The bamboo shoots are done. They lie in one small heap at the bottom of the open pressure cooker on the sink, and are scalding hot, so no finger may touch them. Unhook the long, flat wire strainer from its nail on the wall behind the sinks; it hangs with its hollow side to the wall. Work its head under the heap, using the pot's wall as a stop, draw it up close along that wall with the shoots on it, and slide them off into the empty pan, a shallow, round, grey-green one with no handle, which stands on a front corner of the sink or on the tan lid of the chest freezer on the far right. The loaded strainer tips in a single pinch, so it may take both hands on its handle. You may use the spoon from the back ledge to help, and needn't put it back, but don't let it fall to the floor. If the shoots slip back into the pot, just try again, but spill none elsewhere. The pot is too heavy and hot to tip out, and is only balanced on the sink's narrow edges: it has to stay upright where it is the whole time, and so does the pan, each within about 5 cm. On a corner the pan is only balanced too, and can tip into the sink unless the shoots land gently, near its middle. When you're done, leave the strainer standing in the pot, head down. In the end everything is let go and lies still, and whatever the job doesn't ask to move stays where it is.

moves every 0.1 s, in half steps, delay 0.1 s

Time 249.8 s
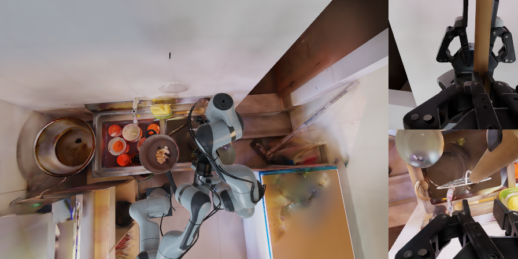C580 R528732297494600496401495512036e568725210 L527712281513475596401494512010e465745126

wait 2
R500504494
R501506490
R499510480
R500516468
R500520458
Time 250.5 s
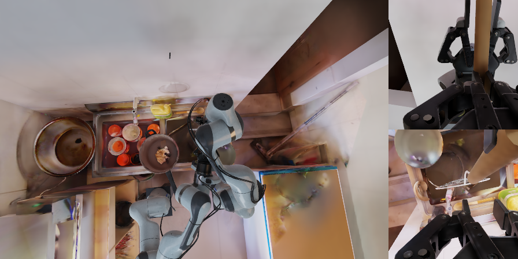C580 R527732296494600495401494512036e568725209 L527712280513475596401494512010e465745126

R500522456500500498500
R502522462
R502522468
R501522476
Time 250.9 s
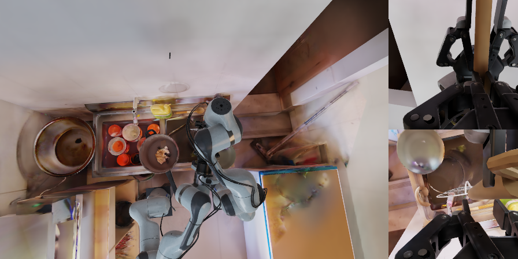C580 R527733291495600493401496511036e569724205 L527712280513475596401494512010e465745126

R501522478
R501522480
R501520486
R501520486504502498500
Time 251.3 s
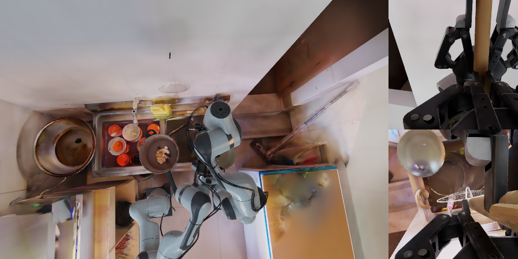C580 R526735288495600493401496511036e570723201 L527712280513475596401494512010e465745126

R501518486
R501516490
R502514494
R504514498
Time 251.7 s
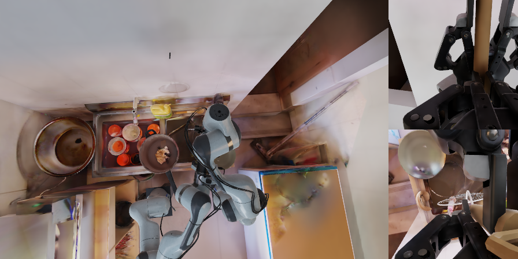C580 R526735286496600492401496512036e570723199 L527712280513475596401494512010e465745126

R504512500
R504512502
R504512502
R506512500
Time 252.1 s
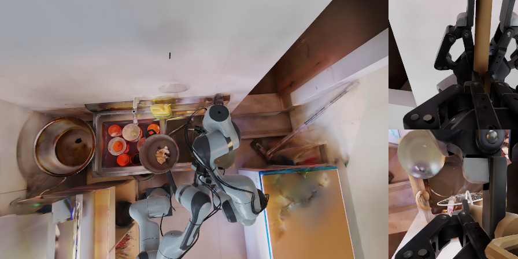C580 R526736286495600493401496512036e570723198 L527712280513475596401494512010e465745126

R506510498
R508508498
R508504500
R506502504
